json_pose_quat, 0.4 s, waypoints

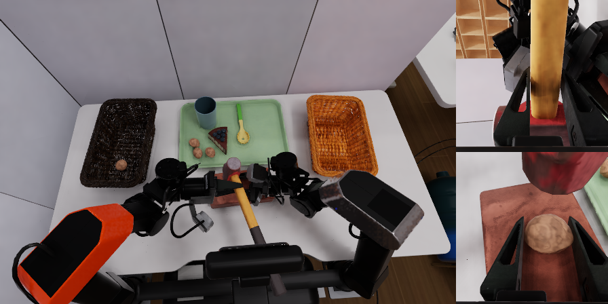R 270 -1 60, 18 94 -29, 98 -19 0, 37. L 236 -5 160, 1 -99 -14, -7 14 -99, 24. Camera 50 29 766, 42 -3 -91, -7 -100 0
{"right": {"position": [0.270, -0.001, 0.060], "rotation": [0.379, -0.619, -0.510, -0.461], "gripper": 0.037}, "left": {"position": [0.236, -0.005, 0.160], "rotation": [0.020, 0.029, -0.754, 0.656], "gripper": 0.024}}

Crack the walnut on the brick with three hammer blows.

{"right": {"rotation": [0.379, -0.620, -0.510, -0.460], "gripper": 0.000}, "left": {"position": [0.234, -0.005, 0.117], "rotation": [0.014, 0.022, -0.750, 0.661], "gripper": 0.000}}
